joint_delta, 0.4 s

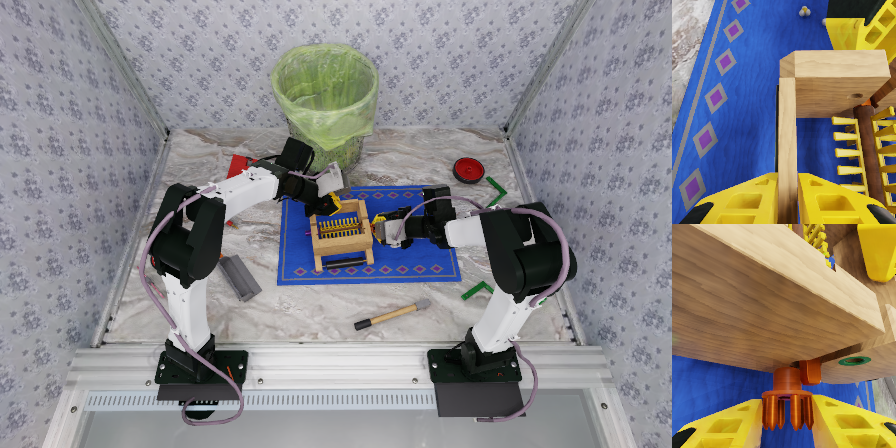R joints 11 105 41 15 -48 -86, 341 -109 51, 28 82 -51, 78 11 61, 24. L joints -27 117 83 -25 36 45, 388 0 93, 10 -71 -70, -99 -13 -1, 8. Camera -112 -2 853, 50 0 -87, 0 -100 -1

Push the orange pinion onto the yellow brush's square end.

R500495500506495498476 L499500497500496497492
